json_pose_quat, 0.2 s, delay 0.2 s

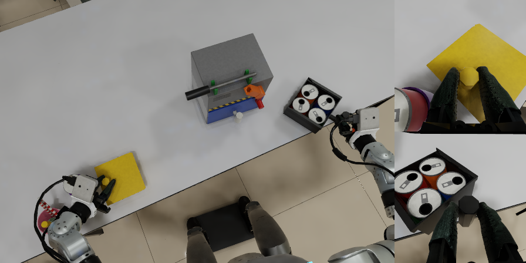R 303 -412 82, 82 -17 -54, -20 -98 2, 22. L 352 281 77, 59 -50 -63, -65 -76 0, 20. Camera 175 81 869, 28 -10 -96, -33 -94 0
{"right": {"position": [0.303, -0.412, 0.082], "rotation": [0.054, 0.873, -0.083, 0.478], "gripper": 0.022}, "left": {"position": [0.352, 0.281, 0.077], "rotation": [0.147, 0.849, -0.311, 0.401], "gripper": 0.020}}

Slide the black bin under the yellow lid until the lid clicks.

{"right": {"position": [0.269, -0.363, 0.122], "rotation": [0.007, 0.867, -0.014, 0.499], "gripper": 0.000}, "left": {"gripper": 0.000}}
